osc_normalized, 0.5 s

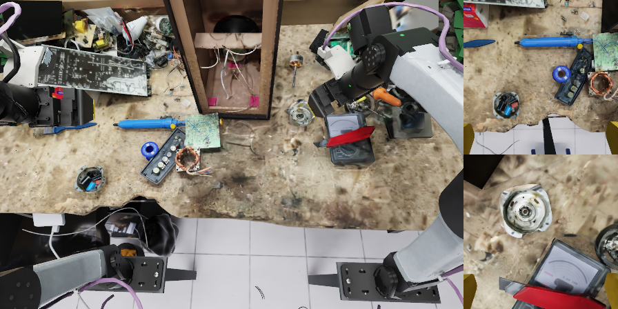R 406 -201 158, 31 18 -93, 54 -84 1, 93. L 273 349 315, 44 -2 -90, 0 -100 2, 93. Camera 0 -6 726, 41 7 -91, 3 -100 -7

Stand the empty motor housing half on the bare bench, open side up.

[0.081, 0.097, -0.233, -0.013, 0.014, 0.129, -1.00, 0.000, 0.000, 0.000, 0.000, 0.000, 0.000, -1.00]
